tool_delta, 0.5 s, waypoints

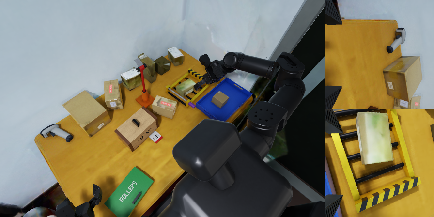R 261 905 793, -16 94 30, 88 0 48, 108. L -359 860 151, -39 58 72, 88 1 47, 108. Camera 1002, 0 83 56, 100 0 0

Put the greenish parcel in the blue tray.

R534472512477501564499
